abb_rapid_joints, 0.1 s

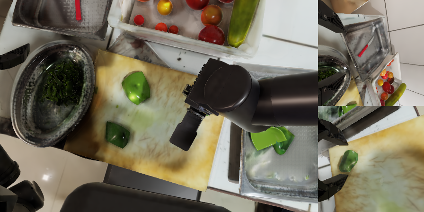R joints 64 -161 -43 -125 -2 24 53, 352 -84 38, 17 -14 -98, 26 96 -9, 80. L joints 3 7 48 -130 -31 47 -91, 374 444 134, 76 -30 -58, -37 -93 1, 103. Camera 168 5 770, 19 5 -98, 27 -96 0
T_ROB_R: MoveAbsJ [64.2,-160.8,-43.4,-124.8,-2.2,24.1,53.3], vmax, fine, tool0;
T_ROB_R: g_MoveTo 79.9;
T_ROB_L: MoveAbsJ [3.5,7.2,47.8,-129.9,-31.1,47.5,-91.2], vmax, fine, tool0;
T_ROB_L: g_MoveTo 103.0;

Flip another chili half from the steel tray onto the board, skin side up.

T_ROB_R: MoveAbsJ [58.3,-157.7,-46.5,-128.2,-5.3,22.1,56.8], vmax, fine, tool0;
